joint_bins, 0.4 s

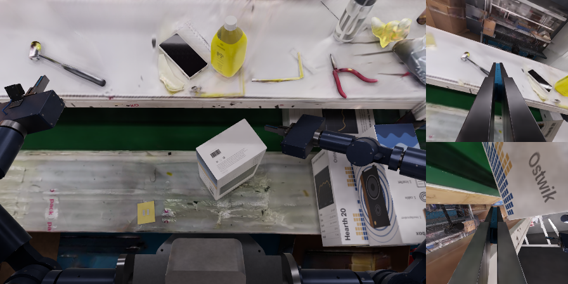R joints 0 40 152 108 131 -2 -31, 478 -194 334, 41 79 -47, -75 58 32, 0. L joints -28 50 -36 -107 117 -105 110, 463 394 638, 93 0 -37, 11 -96 27, 0. Camera 74 -10 1261, 36 0 -93, 0 -100 0

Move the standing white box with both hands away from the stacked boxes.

128 128 127 128 136 129 120 0 128 128 128 128 128 128 128 0
